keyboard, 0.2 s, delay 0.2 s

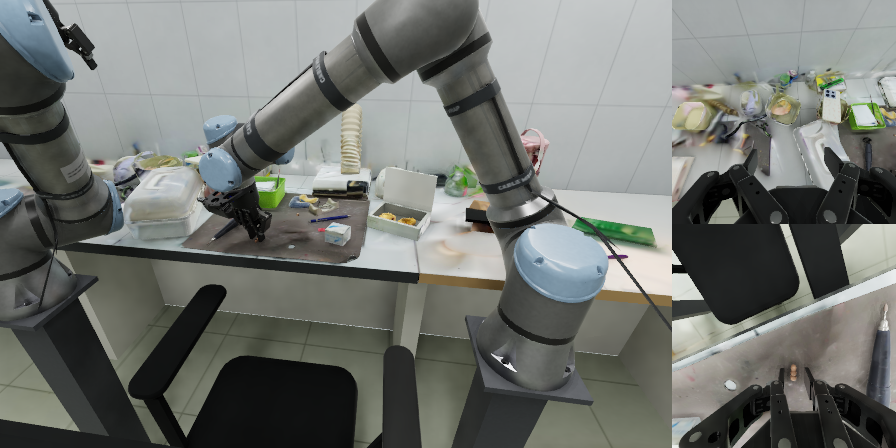R -217 466 767, 10 98 16, -86 1 52, 29. L -656 61 927, 6 87 49, 99 3 -17, 88. Camera 484, 0 49 87, 100 0 0

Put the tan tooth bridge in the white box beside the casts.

R> x29
